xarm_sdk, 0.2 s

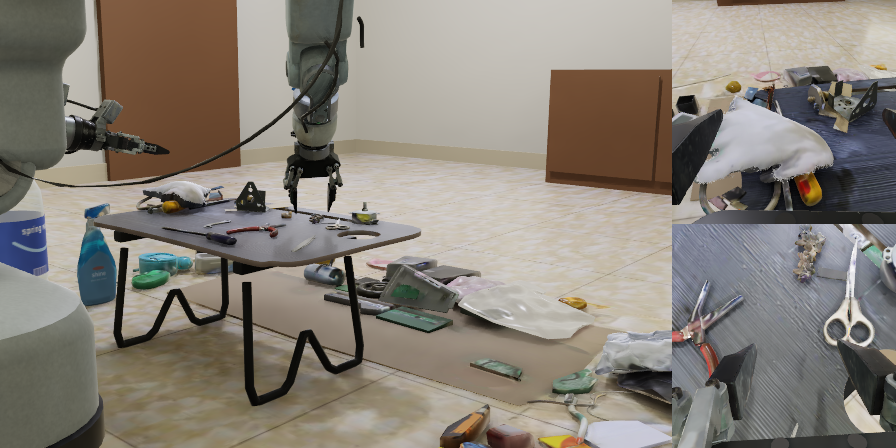R 510 -148 44, 33 36 -87, 78 -63 3, 59. L 428 219 133, 96 -13 -24, -13 -99 0, 101. Camera -505 -1156 295, 72 67 -19, 68 -73 0
right.set_servo_cartesian([509.5, -148.2, 44.5, 178.0, -29.1, 52.2])
right.set_gripper_position(493)
left.set_servo_cartesian([427.6, 218.9, 132.6, -179.9, -75.8, -7.6])
left.set_gripper_position(850)

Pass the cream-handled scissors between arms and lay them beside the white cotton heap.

right.set_servo_cartesian([525.6, -156.3, 42.8, 178.4, -31.0, 48.7])
right.set_gripper_position(501)
